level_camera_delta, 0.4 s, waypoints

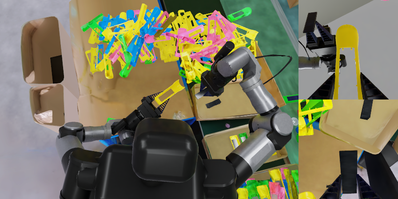R 270 972 367, -12 99 -1, 55 6 -83, 26. L 85 965 345, 74 -42 53, -62 -12 77, 41. Camera 1231, 1 95 32, 100 -1 0

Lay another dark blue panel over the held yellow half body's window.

R380428489504491504496 L500500500500500500490
